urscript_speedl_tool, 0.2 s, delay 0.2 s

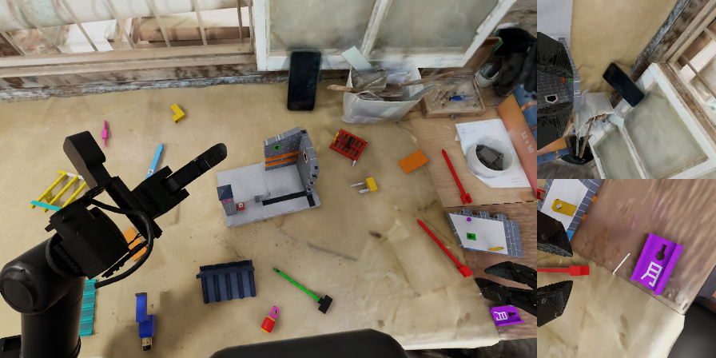R 459 670 71, -27 88 38, -83 -1 -56, 30. L -91 484 267, 54 41 74, 62 -78 -3, 30. Camera 718, 0 91 40, 100 0 0

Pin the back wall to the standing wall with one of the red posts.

speedl(in_tool([0.002, 0.001, 0.048, 0.00, 0.00, 0.00]), a=5) # right
rq_move(173) # right
speedl(in_tool([0.000, 0.000, 0.000, 0.00, 0.00, 0.00]), a=5) # left
rq_move(173) # left
